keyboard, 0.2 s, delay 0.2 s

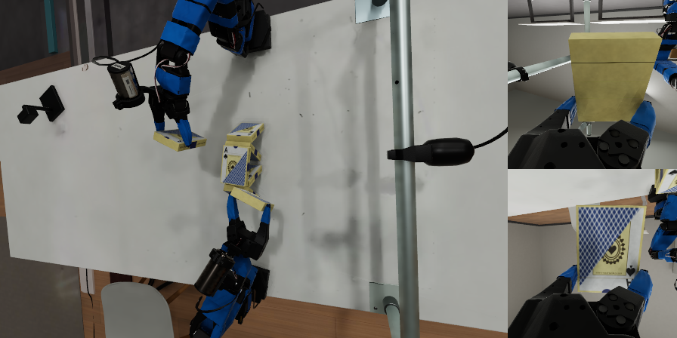R -352 431 31, -39 32 -86, 91 0 -41, 63. L -160 435 -100, 39 4 92, -92 0 39, 63. Camera 645, -36 93 -7, 93 36 0

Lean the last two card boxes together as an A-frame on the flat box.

R> d18 r5 s6 q4 x41 L> a17 r3 w6 i1 q4 x41
